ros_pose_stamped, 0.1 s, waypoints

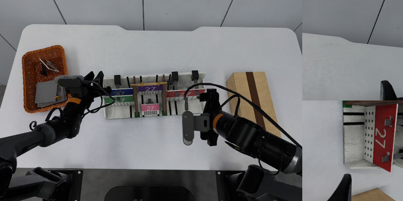R 205 -155 254, 51 16 -85, 85 6 52, 83. L 348 188 219, 93 -21 -31, -13 -96 26, 29. Camera -5 3 877, 37 -1 -93, 0 -100 1
right_pose: {position: {x: 0.2047, y: -0.1555, z: 0.2543}, orientation: {x: 0.642, y: 0.715, z: 0.238, w: 0.142}}
right_gripper: {position: 0.0831}
left_pose: {position: {x: 0.3481, y: 0.1876, z: 0.2192}, orientation: {x: 0.808, y: 0.023, z: 0.570, w: 0.146}}
left_gripper: {position: 0.0291}

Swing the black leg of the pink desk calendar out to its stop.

right_pose: {position: {x: 0.1848, y: -0.1855, z: 0.2843}, orientation: {x: 0.725, y: 0.610, z: 0.314, w: 0.056}}
right_gripper: {position: 0.0840}
left_pose: {position: {x: 0.3478, y: 0.1886, z: 0.2193}, orientation: {x: 0.809, y: 0.020, z: 0.569, w: 0.145}}
left_gripper: {position: 0.0296}
